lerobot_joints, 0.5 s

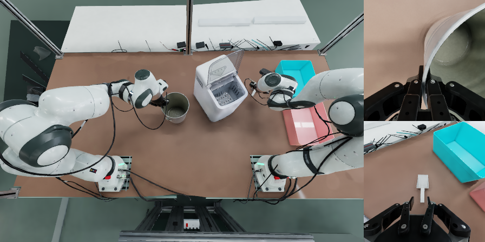R joints 5 8 -3 -141 -67 163 98, 535 -497 110, 39 -26 -88, -55 -84 0, 44. L joints -17 2 -22 -138 -8 144 -32, 381 187 160, -1 -12 -99, -1 -99 12, 5. Camera -31 43 1066, 32 1 -95, 0 -100 -1
{"right_j1.pos": 5.1, "right_j2.pos": 8.4, "right_j3.pos": -2.7, "right_j4.pos": -141.4, "right_j5.pos": -67.0, "right_j6.pos": 163.3, "right_j7.pos": 98.4, "right_grip.pos": 50, "left_j1.pos": -17.2, "left_j2.pos": 2.0, "left_j3.pos": -21.9, "left_j4.pos": -138.5, "left_j5.pos": -8.3, "left_j6.pos": 144.0, "left_j7.pos": -32.2, "left_grip.pos": 6}

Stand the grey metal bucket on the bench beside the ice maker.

{"right_j1.pos": 5.1, "right_j2.pos": 8.4, "right_j3.pos": -2.7, "right_j4.pos": -141.4, "right_j5.pos": -67.0, "right_j6.pos": 163.3, "right_j7.pos": 98.4, "right_grip.pos": 50, "left_j1.pos": -17.1, "left_j2.pos": 1.7, "left_j3.pos": -21.9, "left_j4.pos": -138.5, "left_j5.pos": -8.4, "left_j6.pos": 143.7, "left_j7.pos": -32.1, "left_grip.pos": 0}
